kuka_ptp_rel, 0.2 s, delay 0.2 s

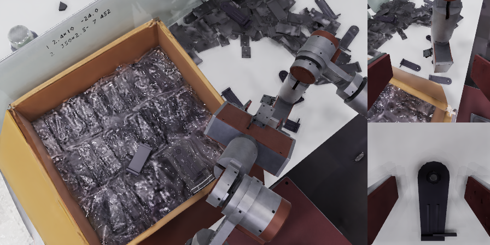R joints 124 -85 -108 -69 14 101 -7, 450 -250 23, 0 0 -100, 37 -93 0, 59. L joints -117 -104 152 -104 -20 82 -2, 437 -112 321, 21 -67 -71, -95 -30 0, 69. Torso joints 112. Base. Camera 345 186 1102, 23 -20 -95, -65 -76 0

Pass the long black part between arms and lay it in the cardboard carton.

R: PTP_REL {A1 -0.07, A2 0.04, A3 -0.03, A4 0.37, A5 0.01, A6 -0.43, A7 -0.06}
R: GRIP(58.5)
L: GRIP(69.5)
